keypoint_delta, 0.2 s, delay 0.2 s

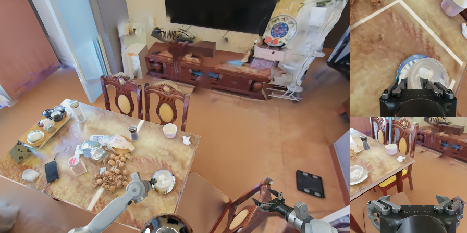R 440 962 368, -34 58 74, 91 0 42, 102. L -126 1189 529, 21 82 53, 85 -42 32, 30. Camera 1263, 1 73 68, 100 -1 0

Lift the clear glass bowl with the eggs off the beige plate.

L501512505499500500499500500
